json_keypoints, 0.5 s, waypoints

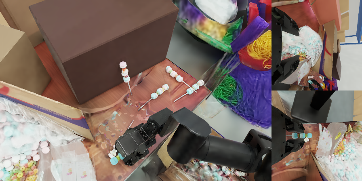R 299 -96 54, -4 50 -86, 96 25 10, 26. L 263 434 265, 75 -32 -58, -40 -92 0, 82. Camera 142 -48 853, 43 -21 -88, -36 -93 4
{"right": {"points": [304.2, -156.1, 157.8, 277.4, -101.7, 51.7, 321.5, -90.3, 56.3]}, "left": {"points": [172.8, 472.8, 334.7, 242.3, 387.0, 265.1, 283.1, 480.9, 265.6]}}

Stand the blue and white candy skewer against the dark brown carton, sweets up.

{"right": {"points": [338.9, -179.5, 174.1, 362.1, -91.4, 92.9, 403.1, -101.8, 105.3]}}
